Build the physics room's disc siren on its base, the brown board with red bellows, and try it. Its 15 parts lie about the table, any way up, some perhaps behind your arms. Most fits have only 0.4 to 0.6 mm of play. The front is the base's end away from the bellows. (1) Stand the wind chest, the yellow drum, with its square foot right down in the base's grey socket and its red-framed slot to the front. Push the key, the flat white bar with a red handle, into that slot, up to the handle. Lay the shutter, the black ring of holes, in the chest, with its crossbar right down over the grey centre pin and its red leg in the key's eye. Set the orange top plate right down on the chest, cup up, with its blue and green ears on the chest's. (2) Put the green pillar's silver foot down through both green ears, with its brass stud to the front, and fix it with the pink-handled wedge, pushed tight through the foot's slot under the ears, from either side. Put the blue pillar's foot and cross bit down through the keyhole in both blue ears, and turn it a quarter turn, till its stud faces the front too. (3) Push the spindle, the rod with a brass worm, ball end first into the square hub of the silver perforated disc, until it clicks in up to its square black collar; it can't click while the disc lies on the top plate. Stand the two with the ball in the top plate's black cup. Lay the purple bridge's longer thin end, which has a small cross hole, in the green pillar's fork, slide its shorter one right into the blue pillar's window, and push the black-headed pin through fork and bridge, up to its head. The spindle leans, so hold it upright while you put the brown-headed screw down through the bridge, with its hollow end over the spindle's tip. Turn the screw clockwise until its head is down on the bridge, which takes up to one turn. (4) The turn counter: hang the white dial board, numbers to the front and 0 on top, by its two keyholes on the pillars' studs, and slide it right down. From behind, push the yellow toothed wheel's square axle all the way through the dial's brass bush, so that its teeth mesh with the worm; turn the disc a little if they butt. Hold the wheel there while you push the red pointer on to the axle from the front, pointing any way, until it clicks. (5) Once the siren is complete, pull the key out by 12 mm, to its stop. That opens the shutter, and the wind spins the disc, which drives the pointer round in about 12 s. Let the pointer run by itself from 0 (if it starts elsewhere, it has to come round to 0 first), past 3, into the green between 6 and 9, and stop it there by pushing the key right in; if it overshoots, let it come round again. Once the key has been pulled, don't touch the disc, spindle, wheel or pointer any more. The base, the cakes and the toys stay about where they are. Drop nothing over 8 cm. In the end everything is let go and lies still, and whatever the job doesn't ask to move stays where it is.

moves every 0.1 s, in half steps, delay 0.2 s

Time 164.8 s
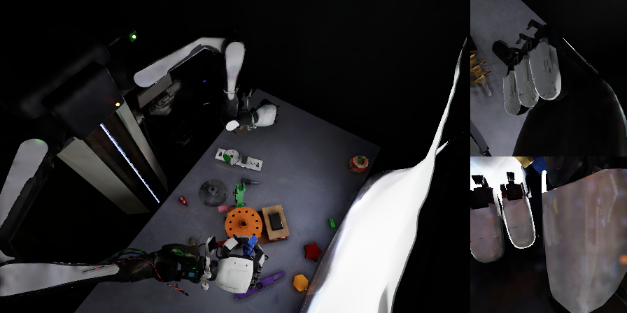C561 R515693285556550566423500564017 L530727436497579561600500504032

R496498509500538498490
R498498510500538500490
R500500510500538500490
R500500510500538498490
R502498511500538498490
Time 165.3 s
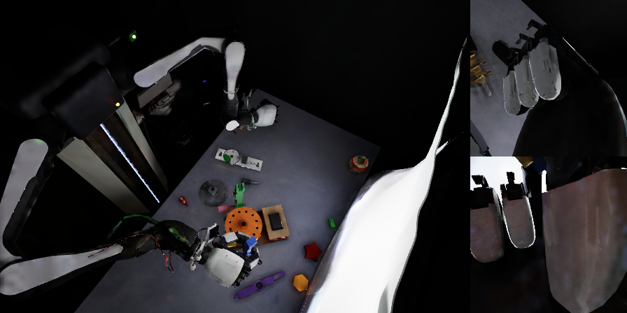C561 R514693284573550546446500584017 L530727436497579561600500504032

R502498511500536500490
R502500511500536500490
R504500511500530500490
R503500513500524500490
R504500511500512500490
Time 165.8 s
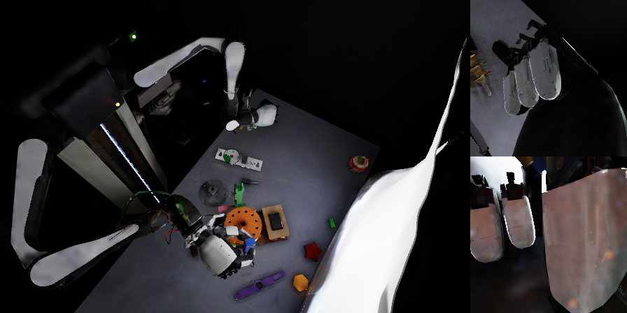C561 R513693284585550519478501597017 L530727436497579561600500504032

R504502511
R502502509
R501502506
R501502506
R501502504
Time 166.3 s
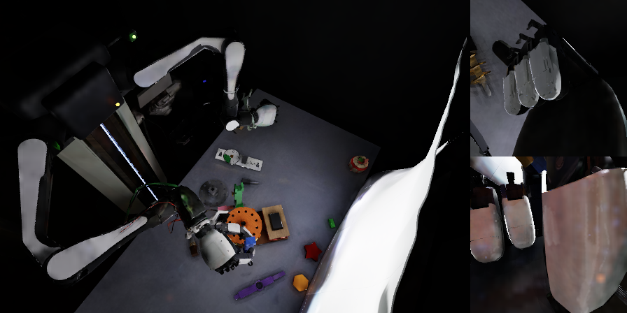C561 R514693284585550515482501598017 L530727436497579561600500504032

R501500504
R501500504
R501502504
R501502504
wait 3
R500502502500494500490
R498502500498490500490
R497502497498492500490
R497502497
R497502497
R497502497
R497502497
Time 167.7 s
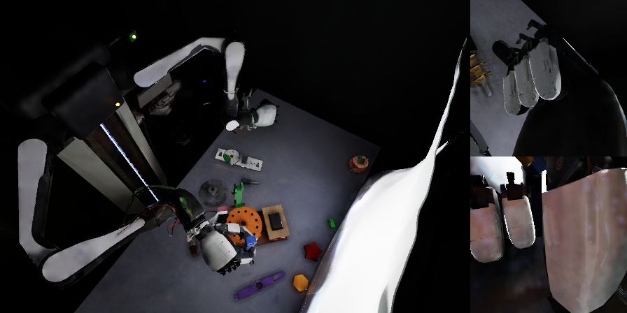C561 R514693285585550519477502597017 L530727436497579561600500504032

hold
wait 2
R498500498498502500522
R498500498498502500522
R500500498500500500518
R503496497498500498511
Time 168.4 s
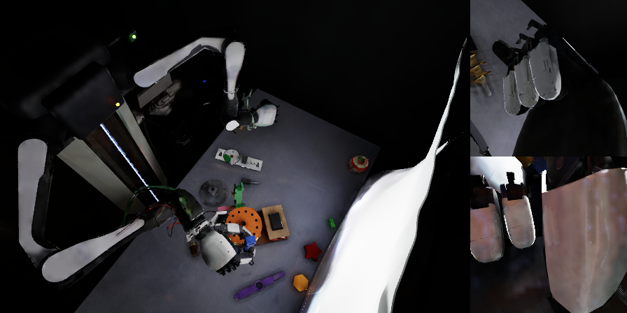C561 R514694285584550519477502597022 L530727436497579561600500504032

R502492492498502498508
R501494494498502500506
R501496496500502500506
R500498498500500498505
R500498498500500498505
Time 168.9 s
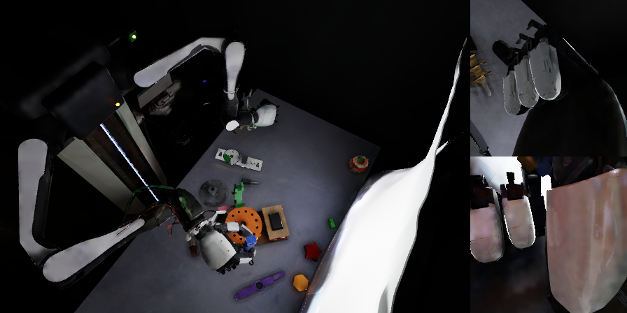C561 R514694286584550520476502597028 L530727436497579561600500504032

R485490494500500500505
R469480491500500502505 L502500500500502500500
R449472480500500500505
R440468468500500498505
R442474466500500498505
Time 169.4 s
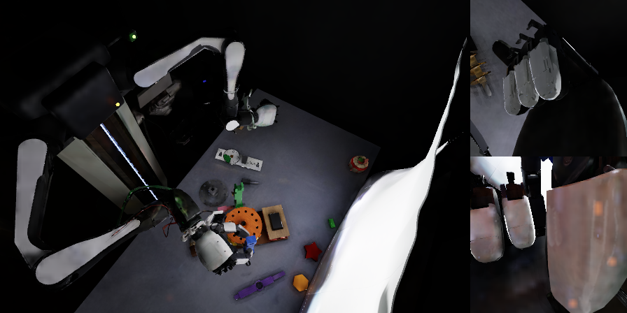C561 R508690284584550520476501597028 L530727437497579561600500504032

R444476458500502498505
R447482461500500500505
R453486463
R461486466
R472490477
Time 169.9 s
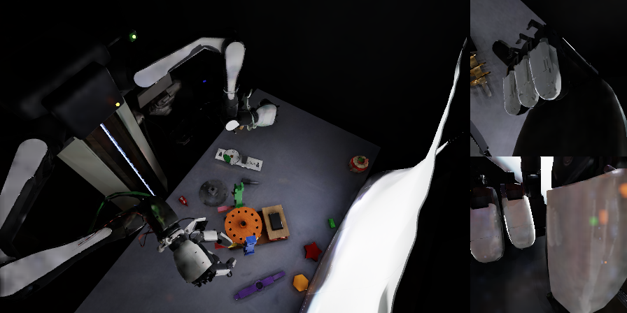C561 R496685275585549520476502597029 L530727437498579561600500504032

R479492483
R483494486
R484496490
R484496488
R486496491
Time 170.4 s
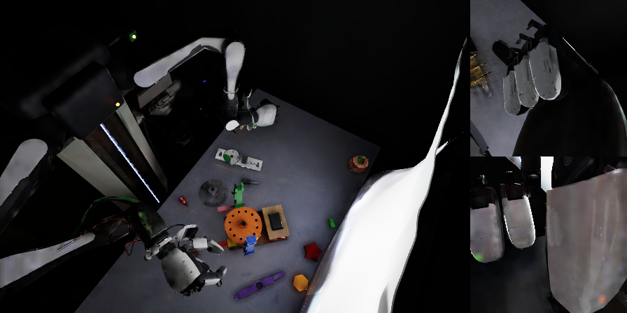C561 R492683271585549520476502597029 L530727437498579561600500504033

R488496491
R488496491500500502500
R490498491
R493498496
hold
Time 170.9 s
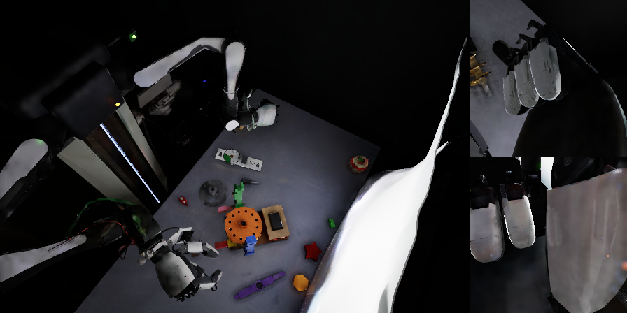C561 R490683269584550520476502597029 L530727437498579561600500504033

hold
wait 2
L500516510
L499530520
L498534526
L495534523
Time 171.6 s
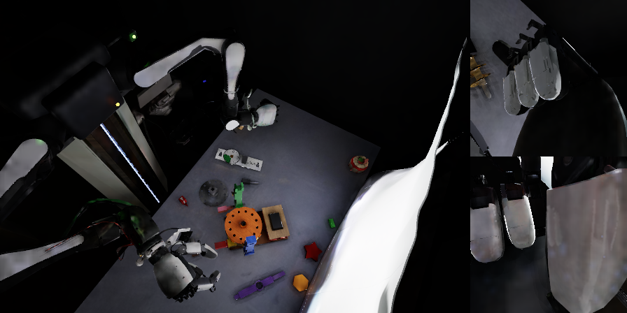C561 R489682269584550520476502597029 L530729439498579561600499504033

L495528513
L497524505
L498514500
L498508500
L498502500500500500466
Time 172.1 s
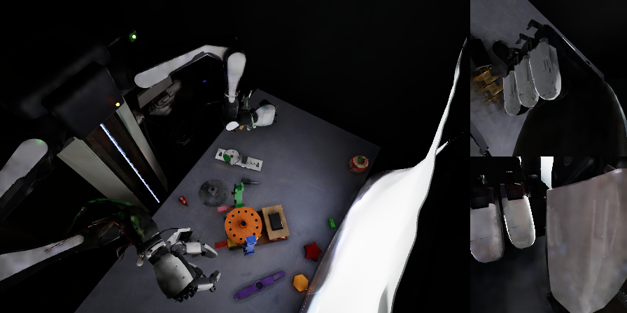C561 R489682269584550520476502597029 L530734442498579561600500504033

L500502500500500500466
L500502500500500500479
L500502500500500500490
L500502500500500500490
L498502500500500500490
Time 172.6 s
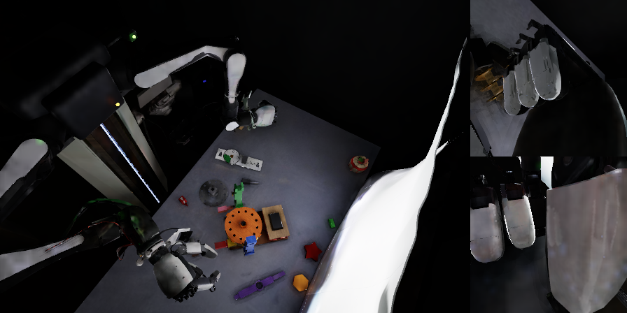C561 R489682269584550520476502597029 L529734441497579561600500504014

L498488500
L498474500
L500460500
L506448501
L510460500
L510476500
L506488501
L502494500
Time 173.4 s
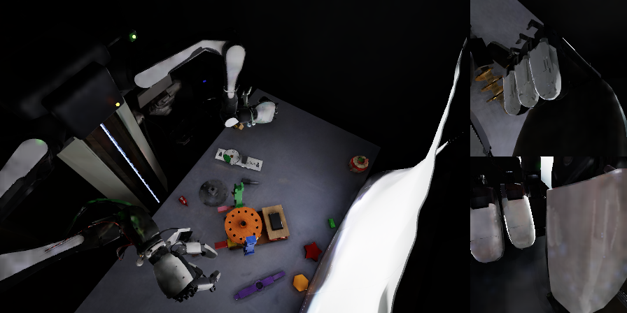C561 R489682269584550520476502597029 L530728442498579561600500504014

L502496498
L504496501
L502496500
hold
hold
hold
